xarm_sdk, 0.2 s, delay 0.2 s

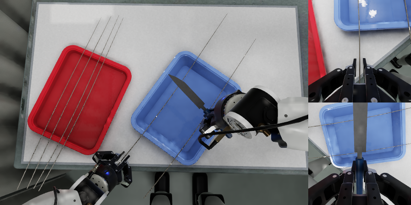R 353 -23 222, 7 14 -99, 71 -70 -5, 16. L 235 212 58, 38 -31 -87, -62 -78 0, 17. Camera 290 113 837, 15 1 -99, 2 -100 -1
right.set_servo_cartesian([352.9, -23.2, 221.5, -177.1, -8.5, 45.3])
right.set_gripper_position(151)
left.set_servo_cartesian([234.8, 212.0, 58.3, 179.9, -29.5, -38.5])
left.set_gripper_position(161)

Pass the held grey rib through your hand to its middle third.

right.set_servo_cartesian([353.0, -23.1, 221.7, -177.1, -8.5, 45.2])
right.set_gripper_position(0)
left.set_servo_cartesian([287.8, 172.4, 77.6, 180.2, -23.1, -37.2])
left.set_gripper_position(218)
